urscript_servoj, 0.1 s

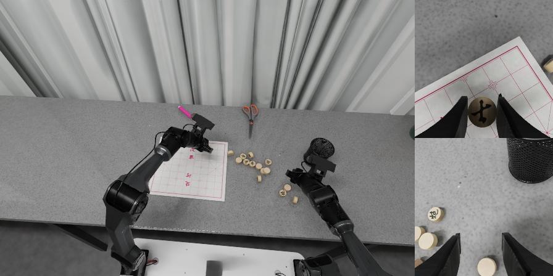R joints 14 61 -42 -16 34 42, 294 -273 101, 68 1 -73, -25 -94 -25, 38. L joints -24 103 -85 -9 43 14, 425 92 78, 45 -30 -84, -56 -83 -1, 25. Camera -116 43 905, 56 3 -82, 6 -100 0
servoj([0.2442, 1.0701, -0.7262, -0.2714, 0.5869, 0.7321]) # right
rq_move(159) # right
servoj([-0.4157, 1.7923, -1.4818, -0.1655, 0.7462, 0.2414]) # left
rq_move(192) # left

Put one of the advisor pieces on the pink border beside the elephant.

servoj([0.3020, 1.1050, -0.7642, -0.3218, 0.6929, 0.8022]) # right
rq_move(162) # right
servoj([-0.3524, 1.7612, -1.4061, -0.1187, 0.6943, 0.1880]) # left
rq_move(210) # left
